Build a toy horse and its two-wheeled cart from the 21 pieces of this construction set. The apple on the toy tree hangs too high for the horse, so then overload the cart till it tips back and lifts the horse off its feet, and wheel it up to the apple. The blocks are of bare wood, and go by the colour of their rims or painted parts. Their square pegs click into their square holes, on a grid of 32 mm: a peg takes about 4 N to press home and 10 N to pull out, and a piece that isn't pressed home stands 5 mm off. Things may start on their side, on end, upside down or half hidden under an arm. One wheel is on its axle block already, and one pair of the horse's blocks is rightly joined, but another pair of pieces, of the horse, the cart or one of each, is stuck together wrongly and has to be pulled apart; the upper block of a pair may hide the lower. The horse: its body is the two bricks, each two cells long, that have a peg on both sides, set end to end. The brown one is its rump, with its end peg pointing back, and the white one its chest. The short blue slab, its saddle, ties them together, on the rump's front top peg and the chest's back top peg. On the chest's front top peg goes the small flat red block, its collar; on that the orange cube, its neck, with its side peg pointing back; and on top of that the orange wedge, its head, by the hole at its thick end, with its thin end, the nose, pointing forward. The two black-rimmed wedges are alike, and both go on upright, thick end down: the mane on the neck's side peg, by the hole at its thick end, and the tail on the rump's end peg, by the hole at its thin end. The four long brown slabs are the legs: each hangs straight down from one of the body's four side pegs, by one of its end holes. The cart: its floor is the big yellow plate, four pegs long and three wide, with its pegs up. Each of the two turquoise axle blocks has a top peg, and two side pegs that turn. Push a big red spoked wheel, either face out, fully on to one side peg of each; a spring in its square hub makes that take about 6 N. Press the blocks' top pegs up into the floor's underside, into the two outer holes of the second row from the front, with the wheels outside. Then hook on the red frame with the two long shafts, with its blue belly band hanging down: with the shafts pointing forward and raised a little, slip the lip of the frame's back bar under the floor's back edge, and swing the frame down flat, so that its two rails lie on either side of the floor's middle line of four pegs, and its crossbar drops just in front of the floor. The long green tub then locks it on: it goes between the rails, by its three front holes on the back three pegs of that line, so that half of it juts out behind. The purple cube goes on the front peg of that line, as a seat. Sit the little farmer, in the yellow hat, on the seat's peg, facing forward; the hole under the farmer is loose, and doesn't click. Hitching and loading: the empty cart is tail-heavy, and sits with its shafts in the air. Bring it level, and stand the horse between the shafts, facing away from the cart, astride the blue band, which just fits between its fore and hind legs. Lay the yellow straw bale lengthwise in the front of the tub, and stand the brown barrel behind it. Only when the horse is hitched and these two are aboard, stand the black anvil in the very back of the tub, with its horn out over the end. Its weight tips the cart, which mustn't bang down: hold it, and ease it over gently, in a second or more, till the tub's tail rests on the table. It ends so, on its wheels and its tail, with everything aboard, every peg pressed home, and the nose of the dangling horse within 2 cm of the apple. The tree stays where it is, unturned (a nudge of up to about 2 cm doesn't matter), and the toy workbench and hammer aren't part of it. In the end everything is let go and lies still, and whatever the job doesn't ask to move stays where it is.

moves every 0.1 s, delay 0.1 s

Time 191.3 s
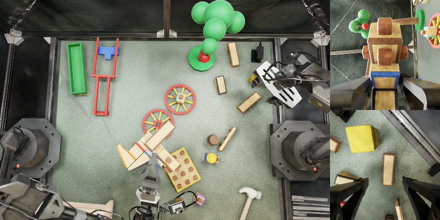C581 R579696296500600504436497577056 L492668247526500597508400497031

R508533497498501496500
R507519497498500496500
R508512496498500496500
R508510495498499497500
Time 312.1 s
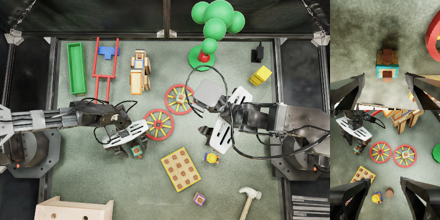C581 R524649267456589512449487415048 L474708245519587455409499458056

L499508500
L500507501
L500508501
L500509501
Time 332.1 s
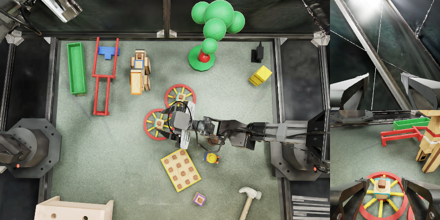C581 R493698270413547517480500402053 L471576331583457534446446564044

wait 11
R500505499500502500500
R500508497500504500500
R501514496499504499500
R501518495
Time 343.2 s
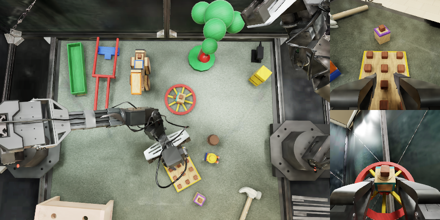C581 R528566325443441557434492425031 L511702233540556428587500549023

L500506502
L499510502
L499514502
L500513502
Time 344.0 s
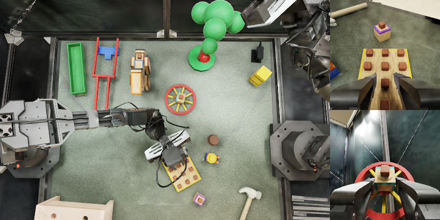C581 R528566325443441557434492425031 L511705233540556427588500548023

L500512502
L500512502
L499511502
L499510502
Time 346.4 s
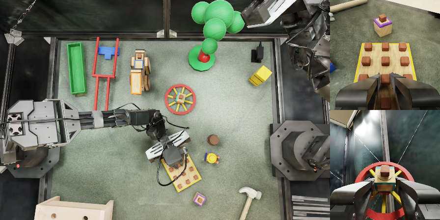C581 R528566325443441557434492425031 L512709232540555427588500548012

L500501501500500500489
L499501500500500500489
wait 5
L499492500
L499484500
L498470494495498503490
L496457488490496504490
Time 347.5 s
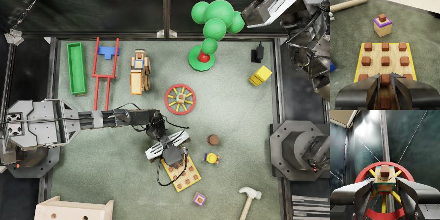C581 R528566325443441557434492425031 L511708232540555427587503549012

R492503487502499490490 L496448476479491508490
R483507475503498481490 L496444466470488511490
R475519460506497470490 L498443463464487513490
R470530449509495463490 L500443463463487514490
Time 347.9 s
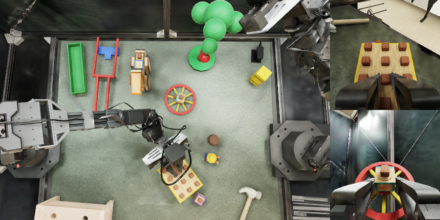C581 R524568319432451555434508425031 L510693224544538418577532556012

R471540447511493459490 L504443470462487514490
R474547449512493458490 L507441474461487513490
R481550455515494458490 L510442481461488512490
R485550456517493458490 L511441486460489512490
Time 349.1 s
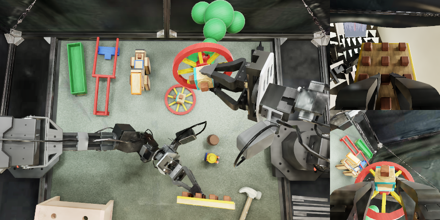C581 R519608282420551533540585466031 L524645222575457451528589464012

R516521484519487463490 L512470526457498501490
R517517486519486463490 L512472527457498499490
R518513487518486462490 L509476528457499497490
R518510486518486461490 L508478528458499495490
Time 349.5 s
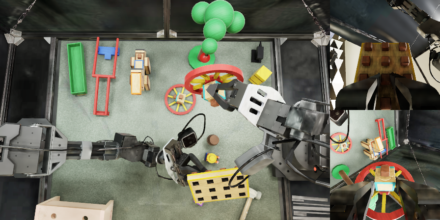C581 R526613277444574536578562495031 L529638234579442482526560424012

R518506484516486461490 L506486527458501493490
R517503483515486461490 L505491526458501492490
R513505480512486460490 L504498520465501491490
R511506478511487460490 L502503513471502491490
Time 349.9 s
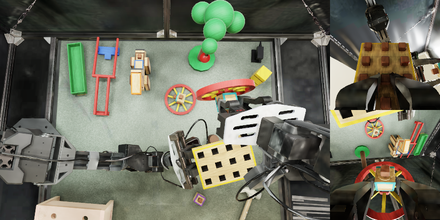C581 R531614273471586543596524516031 L531637244577437511529520406012

R507514482507491471490 L501500504484502493490
R504520488504495483490 L500495499493502495490
R502515495502498492490 L499490495498502495490
R501512498501499495490 L499490494499502496490
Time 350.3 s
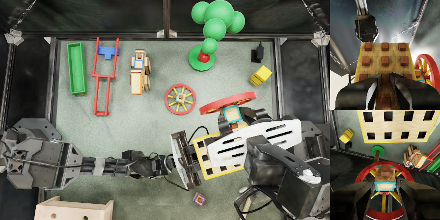C581 R533618268493588547596493527031 L532640248575438523530500405012

R501507498501500497490 L499490493500502496490
R500506498501499497490 L499490493500502496490
R501505498501499497490 L499492494500502497490
R501506498501499497490 L499496495
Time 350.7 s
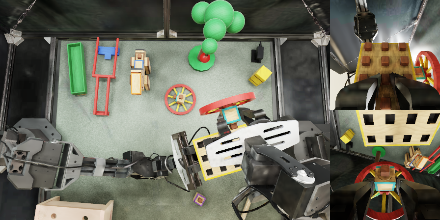C581 R533618267494588547596492527031 L532638247573436523529499404012

R501504499 L499497497
R500502499 L499497499
L500498500
L500498501
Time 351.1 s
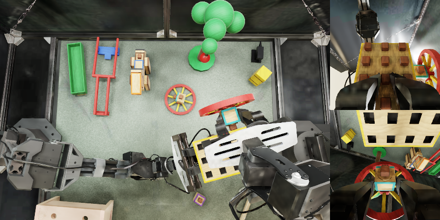C581 R533619267495588548596490528031 L531638246573436522528499404012

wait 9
R496502492
R491504483
R488504477
R487501479
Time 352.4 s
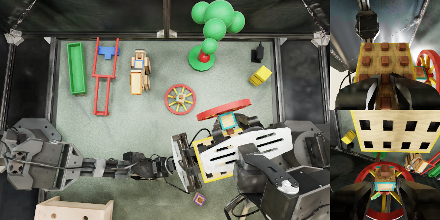C581 R531622263497588548595488528031 L531638246573436522528499404012

R490499484
R492499488
R493498489
R494498490
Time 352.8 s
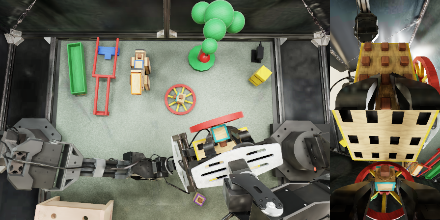C581 R528623258497588548595488529031 L531638246573436522528499404012

R494497492
R495497493
R496497494
R498498496
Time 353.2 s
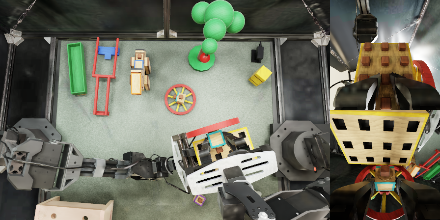C581 R527623255497588548595488529031 L531638246573436522528499404012

R499500498
hold
hold
hold
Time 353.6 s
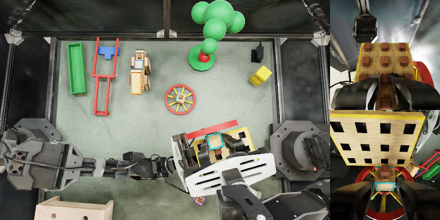C581 R526624255496587548595488528031 L531638246573436522528499404012

R501498500
R501498501
R501498500
R501498500
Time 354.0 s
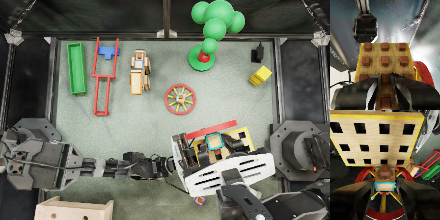C581 R526624255496588548595489528031 L531638246573436522528499404012

R501498500
R501498500
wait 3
R501497499
R501495498
R501497498
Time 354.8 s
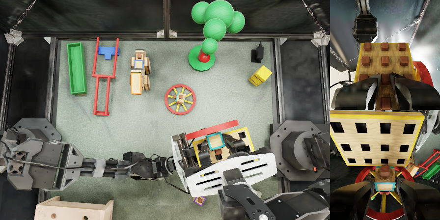C581 R527623254496588548595489528031 L531638246573436522528499404012

R500500497
R500502498
R500503500
R500503500
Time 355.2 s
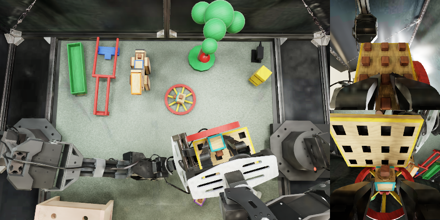C581 R527623254495588548595490528031 L531638246573435522528499404012

R500503501
hold
hold
hold
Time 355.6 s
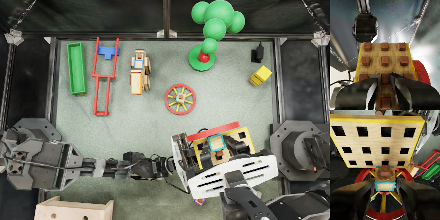C581 R527624254495588548595490528031 L531638246573435522528499404012

hold
R500502500
R500503500
R500504501
R500504500
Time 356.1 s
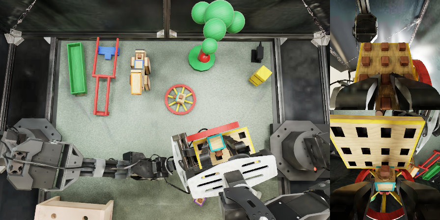C581 R527625254496588548595489528031 L531638246573435522528499404012

R500504500
R501504501
R501504501
R500505500
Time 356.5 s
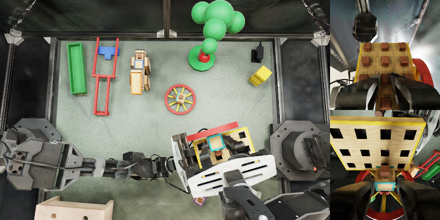C581 R527626254495588548595490528031 L532638246573436522528499404012

R501506500499501499490
R501509499499501498490
R500510499499500497490
R500512498499500496490
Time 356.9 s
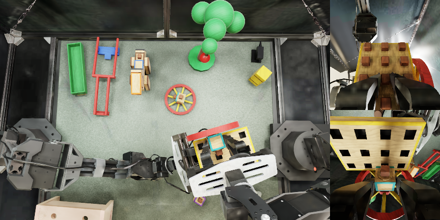C581 R527626254494588548596492528031 L532638246573436522528499404012

R499515497499500496490
R500516496498500495490
R500518496498500494490
R500500500500500500490
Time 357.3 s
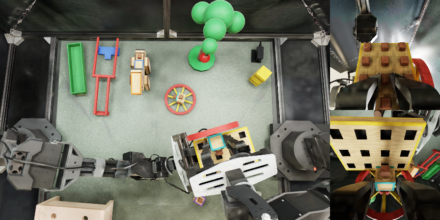C581 R527626254494588548596492528031 L532638246574436522528499404012

R500500500 L499497499
L499497499
R500503500
R500503500
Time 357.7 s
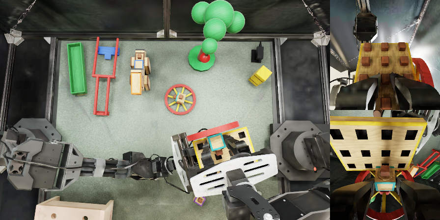C581 R528626254493588548596492528031 L531638246573436522528499404012

R500501500
R500499501
R499497501
R499496501
R498494500500500500490 L500498501
R497494500
R497493501
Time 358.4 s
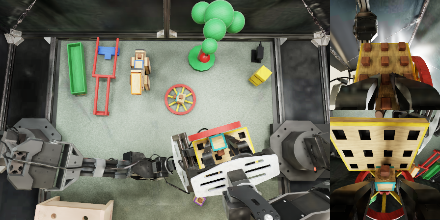C581 R528625254494588548596491528031 L531637246573435522528499404012

R497492501501500502490 L501502500
R496491502 L501502501
R496493501 L501502500
R497496500 L500502500
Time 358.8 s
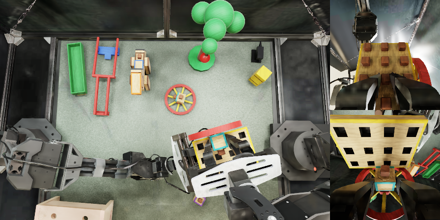C581 R528623254494587548596492527031 L531637246573435522528499404012

R497497500
R497497500
R497498500
R497498500
R498498500
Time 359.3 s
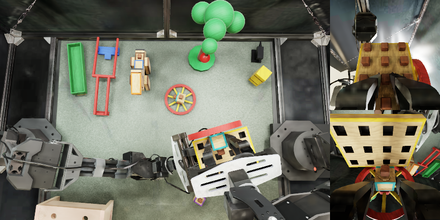C581 R528623254493587548596492527031 L531637246573435522528499404012

hold
hold
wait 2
R498500499499500498490
R497500498499501496490
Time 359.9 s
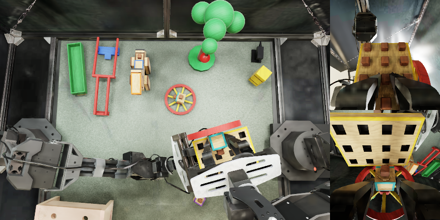C581 R527622254493587548596492528031 L531637246573435522528499404012

R498502498499501496490
R500504499
R502505500
R502505501
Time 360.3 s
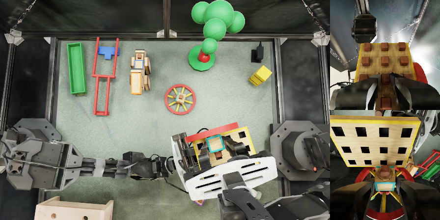C581 R526623253496588548595489528031 L531638246573435522528499404012

R502505502
R503503502
R503502502
R503502502
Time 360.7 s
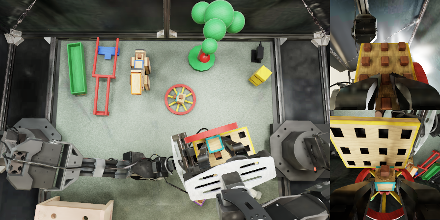C581 R526624253496588548595489528031 L531638246573435522528499404012

R503501502
R503500501
R502499501
hold
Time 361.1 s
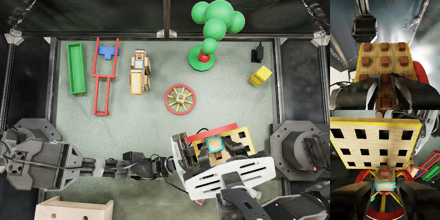C581 R526624253497588548595489528031 L531638246573435522528499404012

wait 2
R500496501500501501490
R499494501
R499496501
R499499501
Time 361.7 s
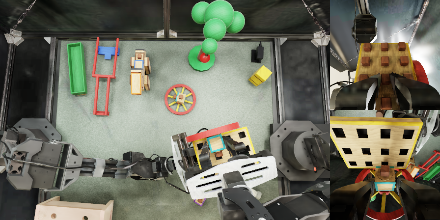C581 R527623254497588547596489527031 L531638246573435522528499404012

R499502501
R499503501
R499503501
hold
